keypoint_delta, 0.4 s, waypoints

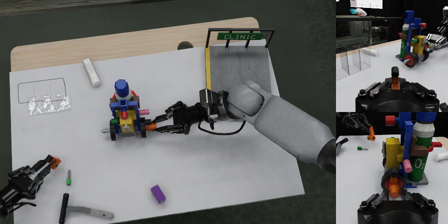R -45 1239 416, -83 55 -7, -8 0 100, 21. L -313 1205 309, 60 33 73, 79 -6 -62, 14. Camera 1270, 0 94 35, 100 0 0

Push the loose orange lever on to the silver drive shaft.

R500500500498500521502500480 L525494604538510431572507425
